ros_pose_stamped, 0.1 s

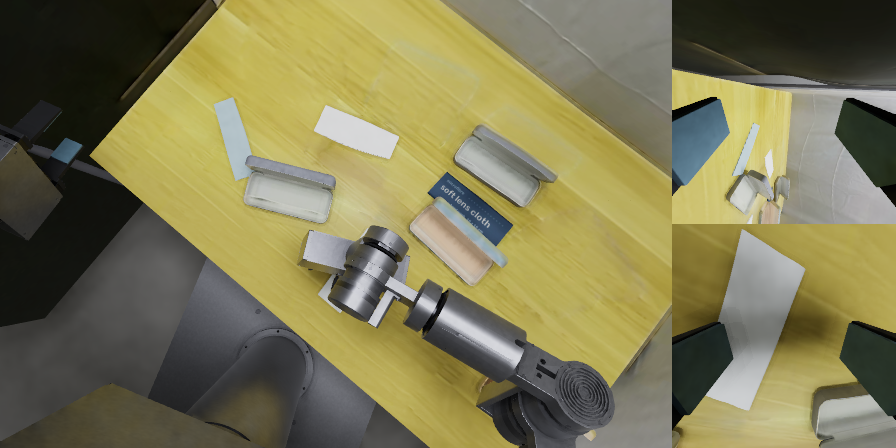R 294 -51 38, -17 14 -98, -13 98 16, 81. L 329 405 173, 93 -2 -36, 36 -5 93, 82. Camera 304 -44 812, 8 3 -100, 37 -93 0
right_pose: {position: {x: 0.2944, y: -0.0508, z: 0.0378}, orientation: {x: 0.070, y: -0.991, z: -0.074, w: 0.081}}
right_gripper: {position: 0.0808}
left_pose: {position: {x: 0.3291, y: 0.4054, z: 0.1734}, orientation: {x: 0.601, y: 0.565, z: 0.403, w: 0.397}}
left_gripper: {position: 0.0820}

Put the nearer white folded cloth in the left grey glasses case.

right_pose: {position: {x: 0.2849, y: -0.0618, z: 0.0348}, orientation: {x: -0.026, y: -0.992, z: -0.051, w: 0.117}}
right_gripper: {position: 0.0816}
left_pose: {position: {x: 0.3291, y: 0.4054, z: 0.1734}, orientation: {x: 0.600, y: 0.565, z: 0.403, w: 0.398}}
